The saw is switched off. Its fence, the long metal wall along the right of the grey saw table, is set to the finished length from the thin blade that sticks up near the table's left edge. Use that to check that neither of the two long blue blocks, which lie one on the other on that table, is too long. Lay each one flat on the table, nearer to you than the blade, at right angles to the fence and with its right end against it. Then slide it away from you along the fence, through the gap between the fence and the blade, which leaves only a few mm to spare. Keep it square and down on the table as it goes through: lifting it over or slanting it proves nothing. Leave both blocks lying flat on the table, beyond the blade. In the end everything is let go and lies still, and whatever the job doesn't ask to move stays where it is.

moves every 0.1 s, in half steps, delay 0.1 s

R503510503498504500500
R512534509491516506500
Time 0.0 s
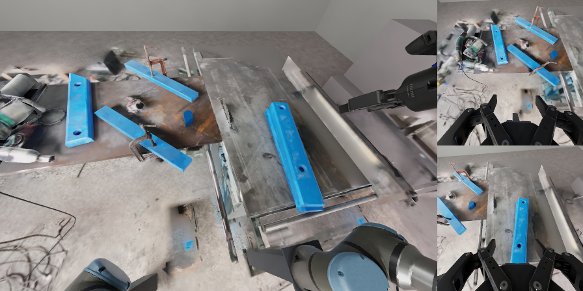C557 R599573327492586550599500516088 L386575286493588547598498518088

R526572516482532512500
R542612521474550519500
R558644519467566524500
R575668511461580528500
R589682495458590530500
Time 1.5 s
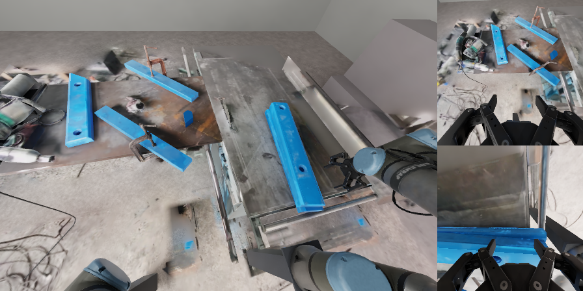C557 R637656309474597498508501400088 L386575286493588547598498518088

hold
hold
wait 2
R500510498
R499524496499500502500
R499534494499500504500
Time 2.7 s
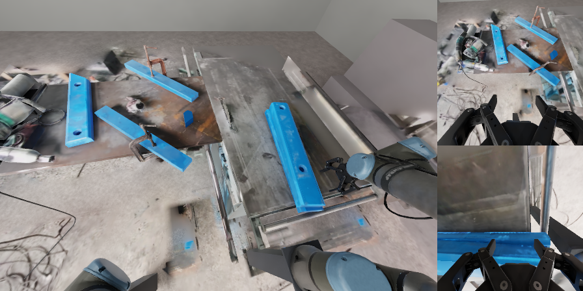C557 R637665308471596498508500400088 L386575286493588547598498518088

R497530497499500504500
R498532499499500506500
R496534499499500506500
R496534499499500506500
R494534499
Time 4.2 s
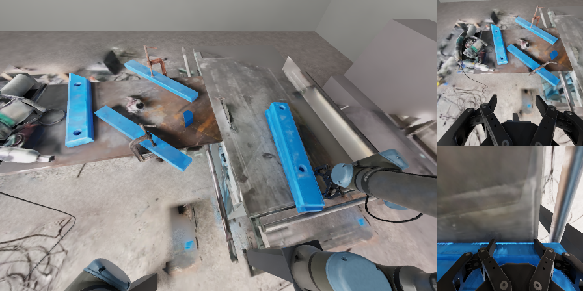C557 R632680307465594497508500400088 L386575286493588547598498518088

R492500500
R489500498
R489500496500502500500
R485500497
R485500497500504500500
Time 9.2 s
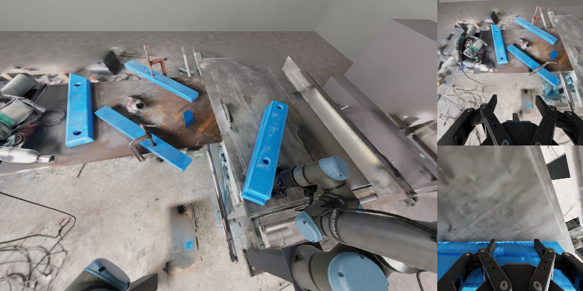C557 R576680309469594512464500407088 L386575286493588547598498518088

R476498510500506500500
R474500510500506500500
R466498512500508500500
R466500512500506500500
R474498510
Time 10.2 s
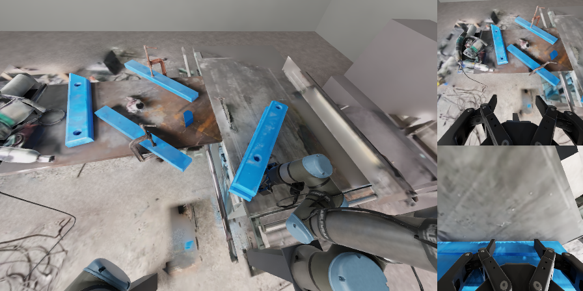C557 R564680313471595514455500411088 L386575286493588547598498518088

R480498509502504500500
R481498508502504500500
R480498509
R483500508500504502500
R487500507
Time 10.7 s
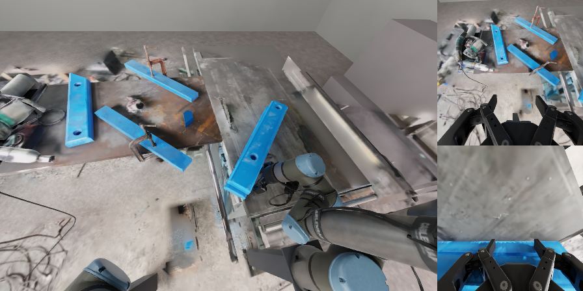C557 R560680314472595516452500412088 L386575286493588547598498518088

R489498507
R495490503
R500484500
R502474500498500499500
R502470500497500495500
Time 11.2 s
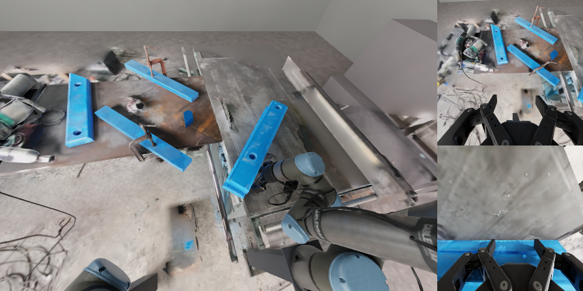C557 R559679315472595516451500413088 L386575286493588547598498518088

R500464502496500493500
R499474502
R493476506497500495500
R491476504496500491500
R491478506496500493500
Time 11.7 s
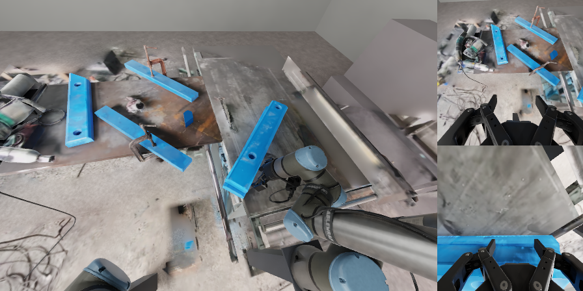C557 R560673315477596513451500413088 L386575286493588547598498518088

R489486513499508496500
R487494522500516500500
R484494520500516500500
R487498513500506502500
R489500507
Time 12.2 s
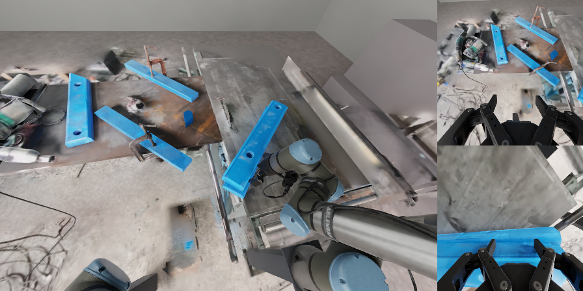C557 R557671317480597513445500417088 L386575286493588547598498518088

R489500507
R489498507500502500500
R487498507
R485498508500504500500
R485500508
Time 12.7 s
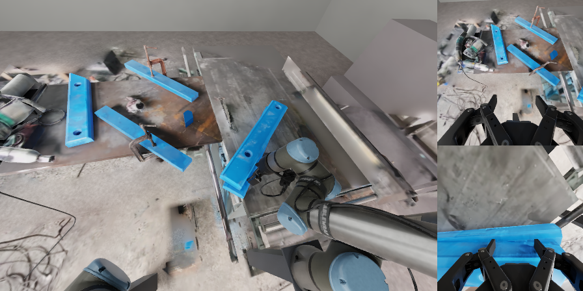C557 R555671319480597514444500417088 L386575286493588547598498518088

R483500508500504500500
R484500510
R484498510500504500500
R486498510500504500500
R495488503
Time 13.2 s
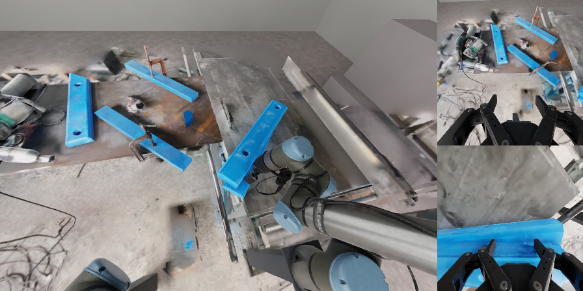C557 R552671320480597514442500419088 L386575286493588547598498518088

R503480497
R511472493
R507470494
R505468497
R502466500
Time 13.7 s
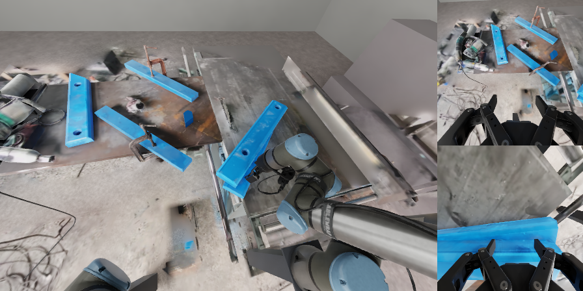C557 R553666319480597514441500419088 L386575286493588547598498518088

R502466500
R500466500
R500464500
R500464500
R502472500
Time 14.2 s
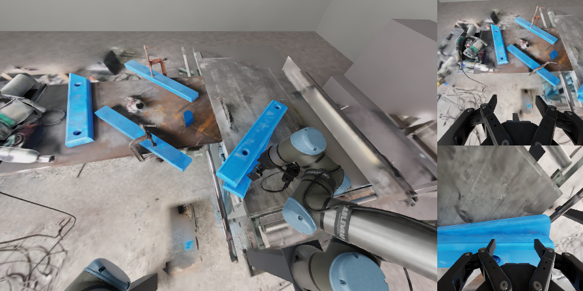C557 R553658319481597514441500419088 L386575286493588547598498518088

R500486500
hold
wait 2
R499498504
R495494515500500498500
R491488533499500494500
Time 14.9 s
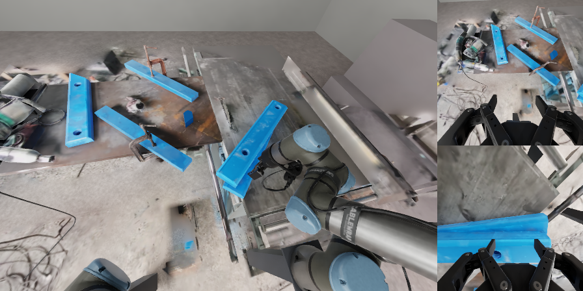C557 R553656319480597514441500419088 L386575286493588547598498518088

R486482553498500492500
R482478570500500490500
R481476587499500488500
R481474601497498486500
R483474613494498485500
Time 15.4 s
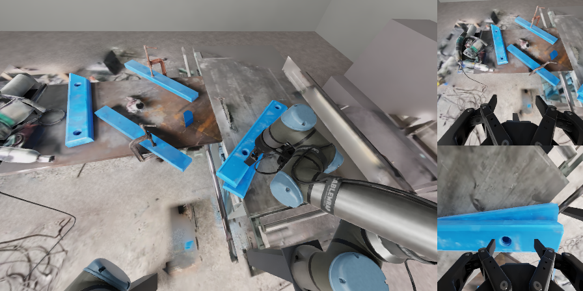C557 R549651334487598513441503419088 L386575286493588547598498518088

R486474624494498483500
R492478633493498481500
R501482642493498481500
R507488644492498481500
R516494646492498481500
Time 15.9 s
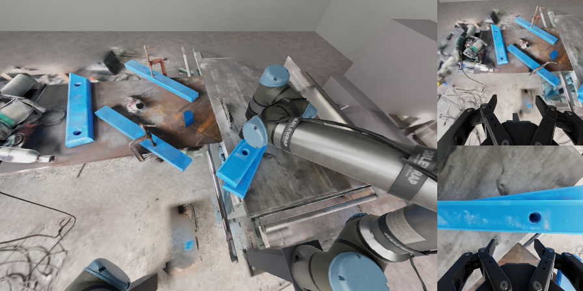C557 R547646363500600508443507418088 L386575286493588547598498518088

R526500644489496480500
R537508639487496480500
R546512635486496483500
R555518627486496485500
R561522617486496485500
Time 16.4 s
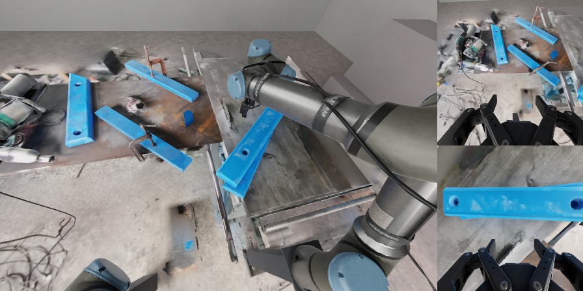C557 R554646395515599500447507416088 L386575286493588547598498518088

R566526606486496485500
R569530593487496487500
R570532580487496489500
R567530566488496491500
R562528555488498491500
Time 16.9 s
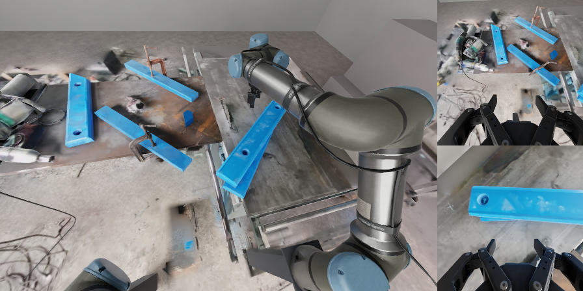C557 R569652417525596490450504413088 L386575286493588547598498518088

R556526544490498492500
R547522534490498494500
R536518522493498497500
R524512513
R511508504
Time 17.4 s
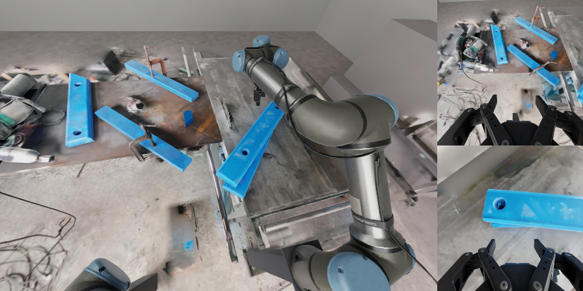C557 R579656425529594484452500413088 L386575286493588547598498518088

R504504501
hold
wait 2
R504514499499500496500 L509504502
R506524499497500495500 L515508505499500496500
R506534499497500495500 L524512507
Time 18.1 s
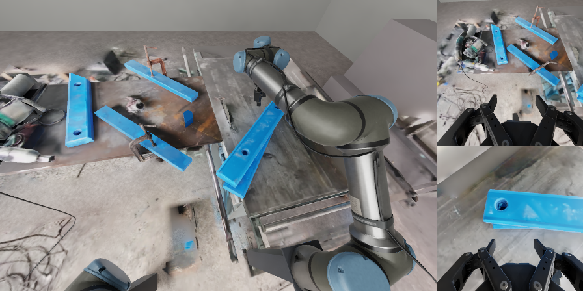C557 R581658426530594483452500413088 L386576286493588547598498518088

R503534497497500495500 L524514507499502494500
R505534497497500495500 L525514509501502494500
R505536497497500495500 L522512507501502494500
R505536497497500495500 L525514509
R504522499 L518510506
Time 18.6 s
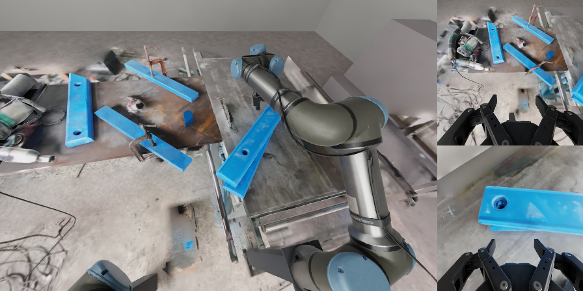C557 R582665425534592481452500412088 L391578288497588547598494518088

R503524497497500497500 L518510506499502496500
R503526497497500497500 L517508504
R505536495497500495500 L524512507499502494500
R503534497 L524512507499500494500
R503536495497500495500 L525514509
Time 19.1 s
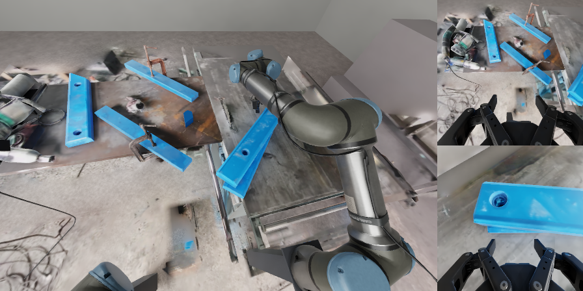C557 R583671425537591479452500412088 L395580289500589546598491517088

R503534497 L525514509499502494500
R505534495497500495500 L524514507
R507528494 L522512505501502494500
R512528491 L522512507
R510520491 L520510508501502494500
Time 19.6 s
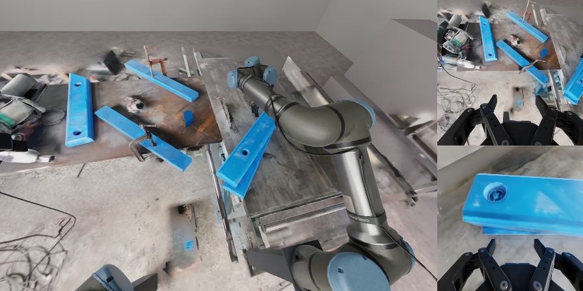C557 R584678424540589478452500412088 L400583290504589546598487516088

R511506495 L522510507
R510498498 L520512506
R509496496 L522512507499500496500
R507496496 L520512506
R507496496 L520510506499502494500
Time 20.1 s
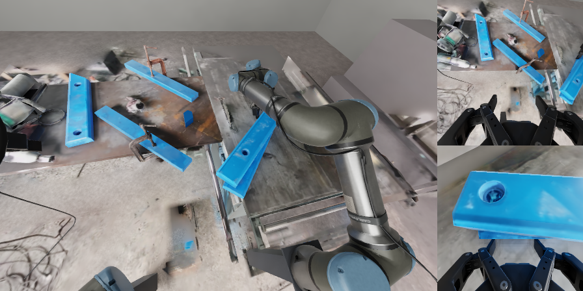C557 R586680423540589478452500412088 L405585292507589546598484516088

R511496495500502500500 L520510506
R513498495 L520510506499502494500
R515498494500504500500 L522510507
R515498494 L520512508501500496500
R517498492500506500500 L522512507501502496500
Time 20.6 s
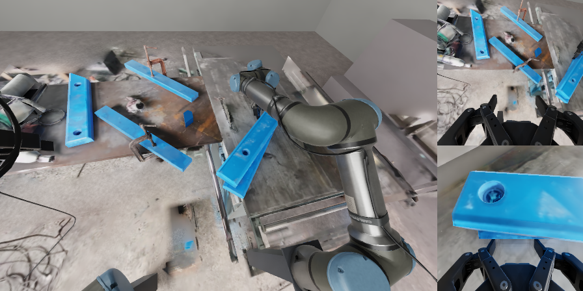C557 R588680422539589478451500413088 L409587293510589545597481515088

R519498492 L520512506
R520498491500506500500 L520510506499502496500
R522498491 L520512506499500494500
R524498488500506498500 L520512506
R528498487500506498500 L522512507499502494500
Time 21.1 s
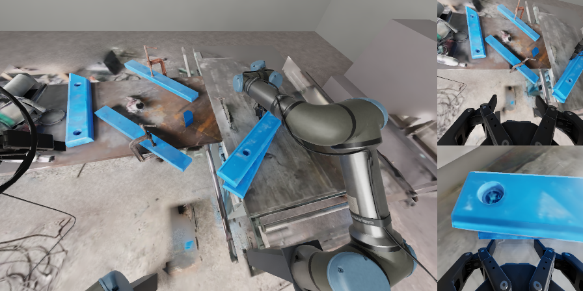C557 R592680420538589477448500415088 L413589294513588545596478514088

R531496484500508498500 L522512507
R533498484500508500500 L522512507499502494500
R531498484500508500500 L524512507
R531498484500508500500 L522512507501500494500
R531496482500508500500 L524512507
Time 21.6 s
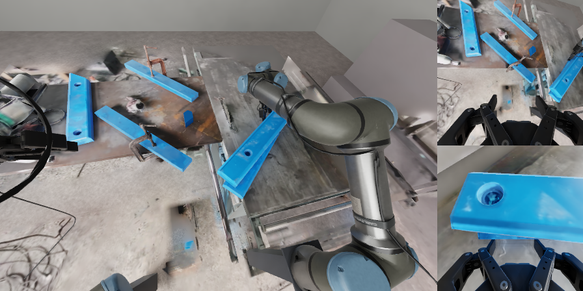C557 R597680417537589475443500418088 L418592296517588544596475514088

R531498482500508500500 L522512507501502494500
R531498482500508500500 L524512507
R531498482498508500500 L522514507499502494500
R529498483498508500500 L524512507
R528498481500508500500 L522512507499502494500
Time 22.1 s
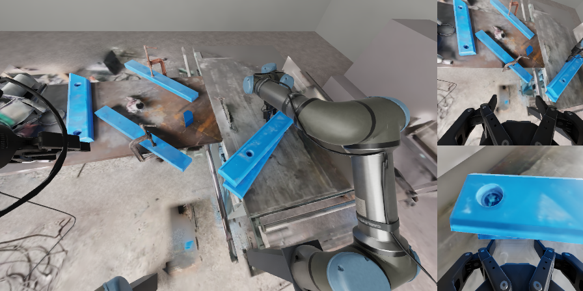C557 R604680414536589472439500421088 L423594297520587544595471513088

R530498481500508500500 L524512507
R530496481500508500500 L522512507499502494500
R528498481500508500500 L524512507
R528498479500508498500 L522514507499500494500
R528498481500508498500 L524512507
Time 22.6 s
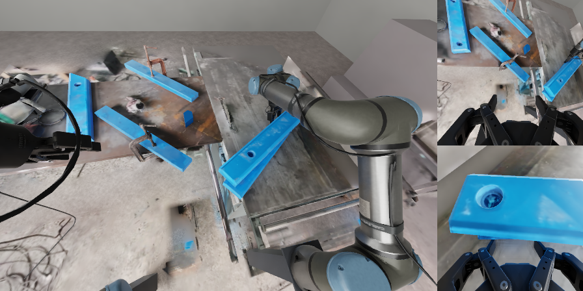C557 R609680410534589471434500425088 L427597299524587544594468512088

R528498481500508500500 L522512507501502494500
R530498479500508500500 L524512507
R528498479500508500500 L522514505501502494500
R528498479500508500500 L524512507
R527498477500508500500 L524512507499502494500
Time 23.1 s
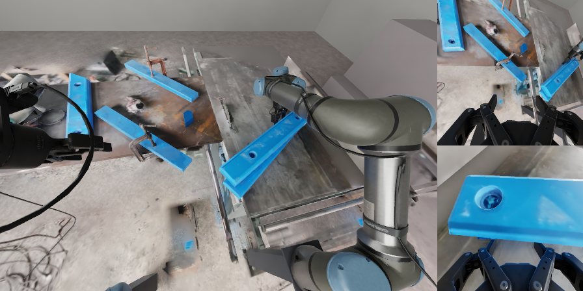C557 R615680406532589469430500428088 L432599300527586544593465512088

R527496477500508500500 L524512507
R526498478500508498500 L522514505499502494500
R526498478500508500500 L524512507
R526498478500508500500 L524512507499500494500
R527498477498508500500 L524512507499502496500
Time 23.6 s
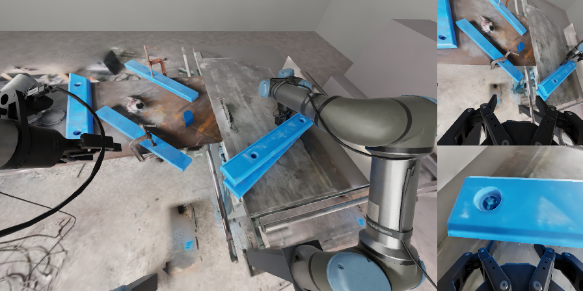C557 R621680401531589467426500432088 L437602302530585543592462511088

R526498478498508500500 L522514505499502494500
R526498478498508500500 L522512507
R525498476500508500500 L522512507499500494500
R525498476500508498500 L524512507
R525498474500508498500 L524512505501502494500
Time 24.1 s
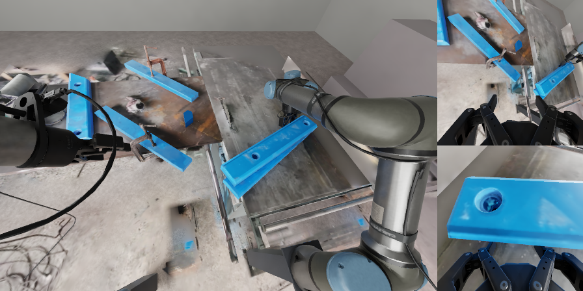C557 R626680397528589465423500437088 L442604303534584542590458511088

R525498476500508500500 L524512505
R525498474500508500500 L524512507501502494500
R523498476500508500500 L522512507
R523498474500508500500 L524512507499502494500
R523498474500508500500 L524512505
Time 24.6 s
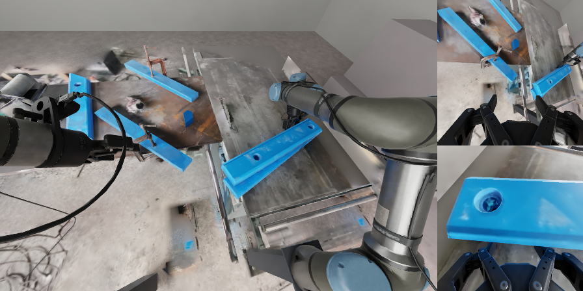C557 R631680392527589463419500441088 L447607305537583542589455510088

R523498474500508500500 L524512505499502494500
R521498475500508500500 L524512505
R523498474500508500500 L524512507499500494500
R523498474500508500500 L524512507
R523498474500508500500 L522512505499502494500
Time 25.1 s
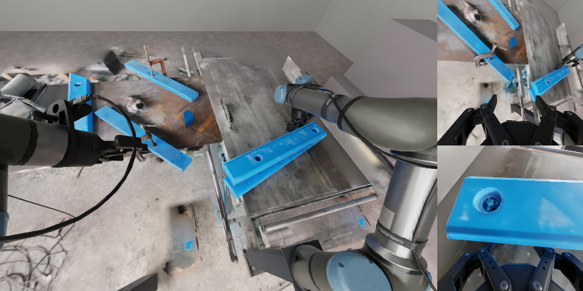C557 R635680386524589462416500446088 L451609306540582541587452510088

R522498472500508500500 L524514505501502494500
R520498473500508500500 L522512505501502494500
R520498473500508500500 L524512507
R520498473498508500500 L524512507499502496500
R520498471498508499500 L524514507
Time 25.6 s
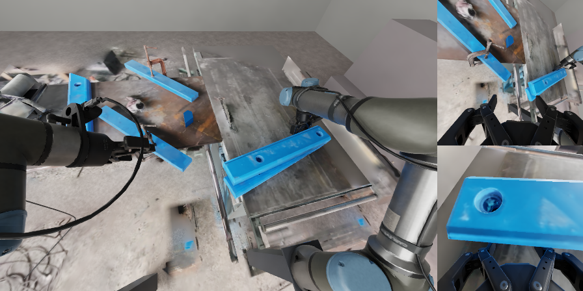C557 R640680381522589461413500451088 L456611308543580541586449509088

R518498471500508498500 L522512505499502494500
R519498469500508500500 L524512505
R520498473500506500500 L524512505499502494500
R520498471500508500500 L524512505499502494500
R518498471500508500500 L524512507499502494500
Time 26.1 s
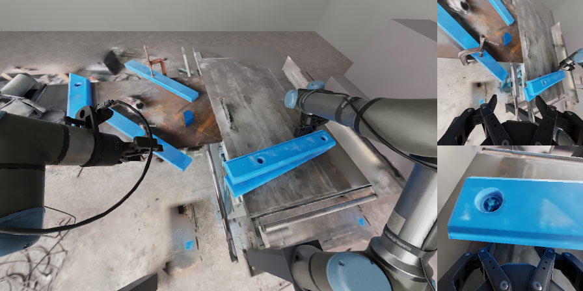C557 R644680375520589460410500456088 L461614309547579540584446508088

R517498469500508500500 L524512505499500494500
R516498472498506500500 L524514505
R517498469500508500500 L524512505499500494500
R518498471500508500500 L524512507
R517498469500508500500 L524512507501502494500
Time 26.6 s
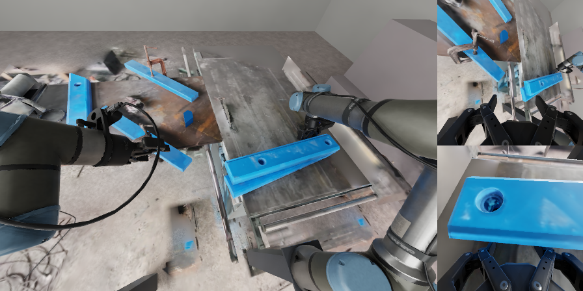C557 R647680369518589459408500461088 L466616310550577539582443509088

R515498470498508500500 L524512505
R515498470498508500500 L524512505501502494500
R515498470500508500500 L524512505
R515498470500508498500 L524514505499502494500
R515498468500508498500 L524512505
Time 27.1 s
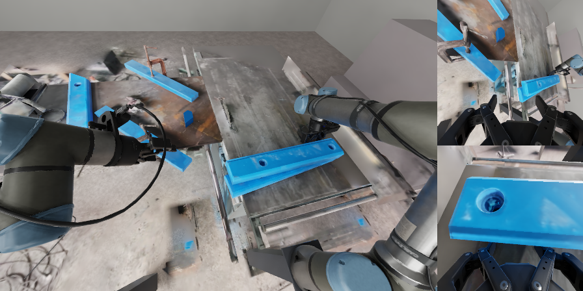C557 R651680363515589458406500466088 L470619312553575539580440508088

R513498470500508500500 L524512505499502494500
R513498470500506500500 L522510505
R512498471500506500500 L522512505499502494500
R509498479 L515508503
R509498479500506500500 L515508503
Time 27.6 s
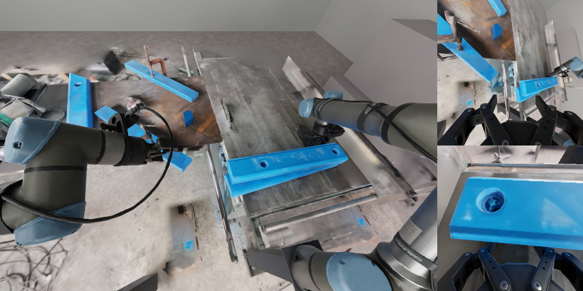C557 R653680357513589457404500471088 L475621313556574538578437507088

R508500482 L515506501
R509500477498506500500 L517508502500500498500
R508500480 L515508503
R508498480498504500500 L513508503499502496500
R505498486 L508506500
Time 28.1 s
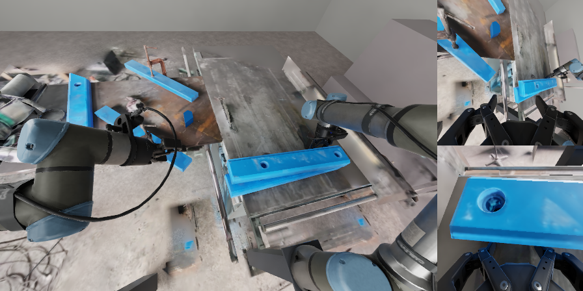C557 R655680353512589456403500474088 L478622314557573538577436508088

R504498489500504500500 L508504500
R504498489 L509506502
R505498486 L511506504500500498500
R505500486500502500500 L511506502
R504500489 L509504502
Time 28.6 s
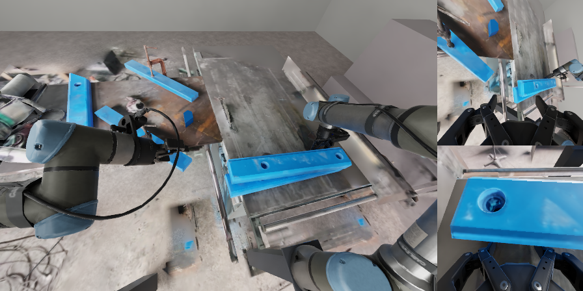C557 R656680351511589456403500476088 L480623315558572537576435507088

R504500491 L508506500500500498500
R503498493 L508506500
R502498491498502500500 L508504500
R502498491 L508504500500502498500
R502498491 L508504500
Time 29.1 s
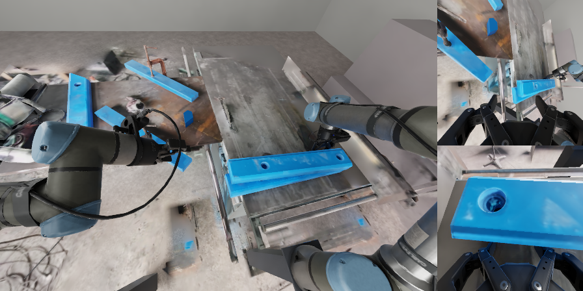C557 R656680350510589456403500477088 L481624315559572537575434507088

R501500496 L506502501
R501500496 L504502501
R501500496 L506502501
R503500493500502498500 L507502503500500498500
R503498493 L507502503
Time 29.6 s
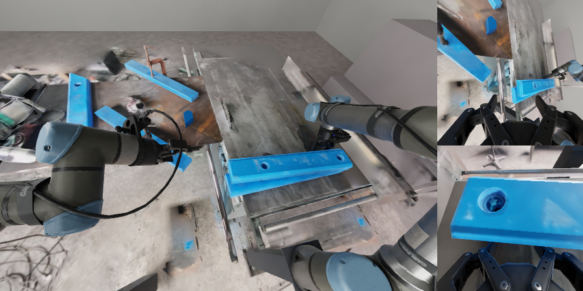C557 R656680350510589456403500477088 L482625315560571537575434507088

R503498493 L507502503
R501498496 L506502501
R501498496 L506502501
R501498494 L506502501501500498500
R501500496 L504504501
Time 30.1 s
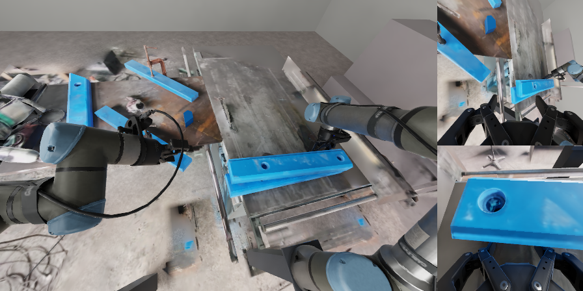C557 R656680349510589456403500478088 L483625316560571537574433507088

R501500496 L504502499
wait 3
R500494502 L506504501
R498488509 L511506504500502498500
R497480513 L517510504
R496474517 L520510506499502496500
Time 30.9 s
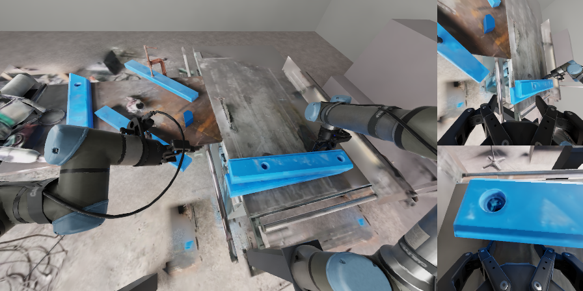C557 R657679349510589455403500478088 L485626316562570537573432507088

R494470520 L522508507
R495478515 L515504505499500496500
R506480509502506501500 L515504505499502496500
R515480503504512501500 L515506505
R523474503504516501500 L518510506501502496500
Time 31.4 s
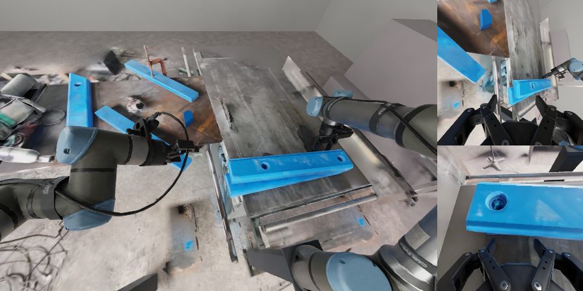C557 R657674352509589456402500479088 L488628317564568536571430507088

R519478502504512499500 L518506506
R512482499504506501500 L517506504501502496500
R503486497 L517508504
R501490494 L518506506499502496500
R500496492 L518506506
